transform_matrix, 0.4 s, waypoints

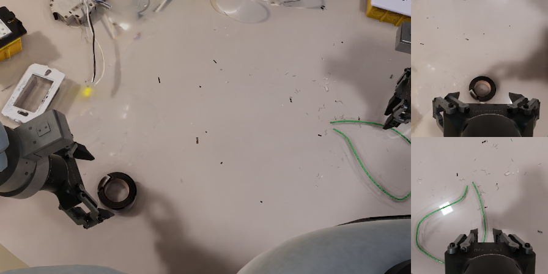R 418 -309 30, 0 0 -100, 95 -32 0, 29. L 284 213 64, 16 -51 -85, -95 -30 0, 97. Camera -17 204 868, 42 -17 -89, -8 -98 15
right matrix: 0.325 0.946 0.003 0.418 0.946 -0.325 0.005 -0.309 0.005 0.001 -1.000 0.030; gripper: 0.029
left matrix: 0.256 -0.954 0.158 0.284 -0.808 -0.301 -0.507 0.213 0.531 0.002 -0.847 0.064; gripper: 0.097

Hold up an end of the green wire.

right matrix: 0.317 0.948 0.003 0.418 0.948 -0.317 0.003 -0.313 0.004 0.001 -1.000 0.020; gripper: 0.028
left gripper: 0.095
